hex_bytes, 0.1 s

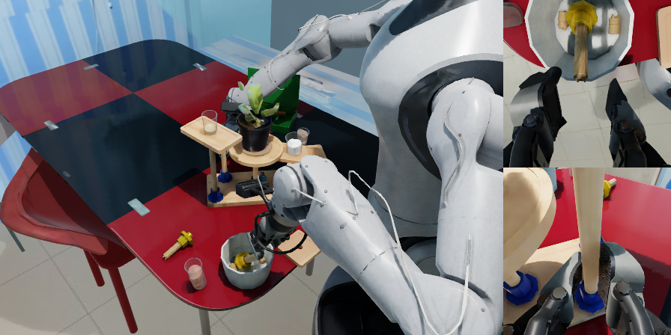R -82 741 976, -23 19 -95, -97 2 24, 14. L 29 717 604, -28 94 21, 87 16 47, 38. Camera 851, 0 63 78, 100 0 0

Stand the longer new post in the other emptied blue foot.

800800800800800800FFF8078097FD7FF80A803ABE
